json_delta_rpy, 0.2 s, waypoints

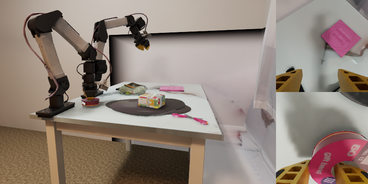R 87 -30 31, -2 -3 -100, 60 -80 2, 32. L 286 510 319, 40 47 -79, 76 -66 0, 50. Camera 551 -893 243, -22 96 -18, 98 22 0

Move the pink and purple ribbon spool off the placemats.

{"right": {"position": {"x": -0.5, "y": 2.4, "z": -7.5}, "rotation": {"roll": 0.9, "pitch": -0.6, "yaw": -0.2}, "grip": 0.28}, "left": {"position": {"x": -0.7, "y": 0.0, "z": 0.1}, "rotation": {"roll": 0.0, "pitch": 0.0, "yaw": -0.7}, "grip": 0.53}}
